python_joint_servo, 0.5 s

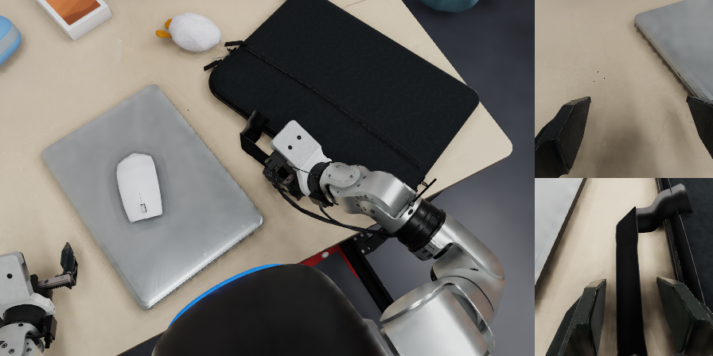R joints -10 -44 9 -21 46 50 -3, 308 -157 10, 71 28 -64, 37 -93 0, 41. L joints -5 46 2 -15 -42 36 -4, 333 221 48, 86 -19 -48, -24 -97 -3, 80. Camera 50 1 695, 33 -18 -93, -48 -88 0
right.servo_j([-0.179, -0.773, 0.164, -0.364, 0.809, 0.875, -0.056])
right.gripper.move(0.041)
left.servo_j([-0.092, 0.800, 0.028, -0.259, -0.725, 0.622, -0.070])
left.gripper.move(0.080)

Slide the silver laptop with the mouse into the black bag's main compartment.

right.servo_j([-0.182, -0.771, 0.176, -0.350, 0.811, 0.888, -0.050])
right.gripper.move(0.000)
